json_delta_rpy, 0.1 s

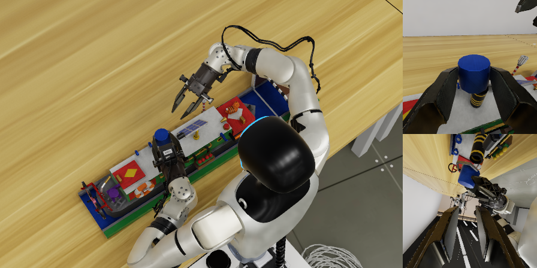R 315 -1 256, -13 85 -51, -92 -30 -27, 23. L 307 58 196, 93 -34 -13, -33 -94 10, 38. Camera -308 417 1554, 37 -29 -88, -62 -79 0

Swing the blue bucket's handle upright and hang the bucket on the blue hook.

{"right": {"position": {"x": -0.1, "y": 0.6, "z": 0.6}, "rotation": {"roll": 0.1, "pitch": -0.2, "yaw": 0.1}, "grip": 0.27}, "left": {"position": {"x": 0.9, "y": 1.6, "z": 1.8}, "rotation": {"roll": -2.5, "pitch": 2.4, "yaw": -2.1}, "grip": 0.34}}
